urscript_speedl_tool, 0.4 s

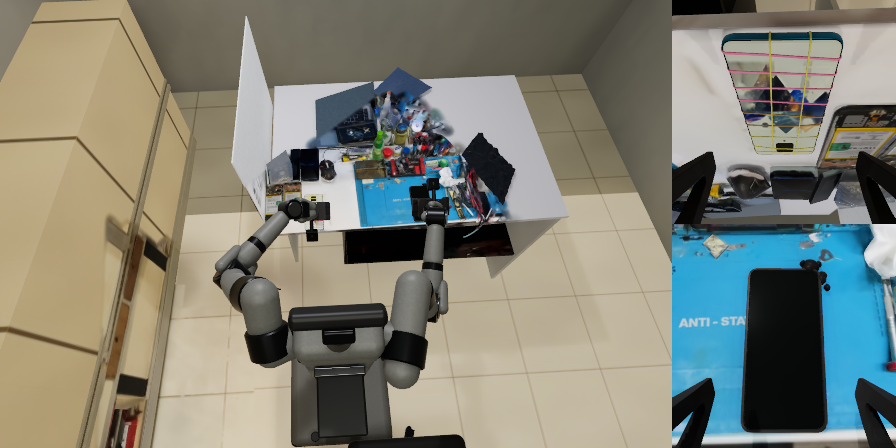R 334 1234 720, -2 77 64, 100 -1 4, 89. L -104 1242 691, -2 89 45, -100 0 -4, 89. Camera 1315, -1 89 46, 100 1 0

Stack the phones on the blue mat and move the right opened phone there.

speedl(in_tool([0.000, 0.000, 0.000, -0.01, 0.02, -0.01]), a=5) # right
rq_move(0) # right
speedl(in_tool([0.003, -0.003, 0.054, 0.00, 0.00, 0.00]), a=5) # left
rq_move(3) # left
